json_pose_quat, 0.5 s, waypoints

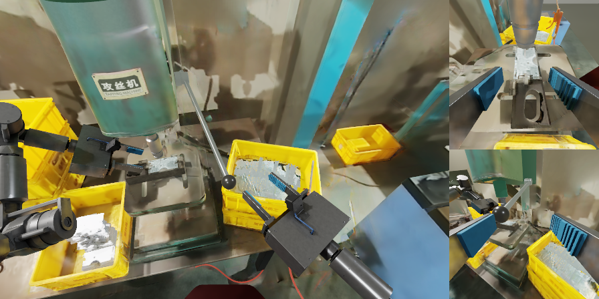R 310 -83 464, 78 62 -5, 62 -78 -7, 74. L 474 269 361, 18 -80 -57, -98 -22 0, 63. Base. Camera 58 1 882, 66 0 -75, 0 -100 0
{"right": {"position": [0.310, -0.083, 0.464], "rotation": [0.248, -0.693, -0.215, -0.642], "gripper": 0.074}, "left": {"position": [0.474, 0.269, 0.361], "rotation": [0.289, 0.691, -0.555, 0.362], "gripper": 0.063}, "base": [0.000, 0.000, 0.000]}

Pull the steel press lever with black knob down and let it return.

{"right": {"position": [0.292, -0.041, 0.465], "rotation": [0.263, -0.672, -0.275, -0.635]}, "left": {"rotation": [0.290, 0.690, -0.556, 0.361], "gripper": 0.062}}
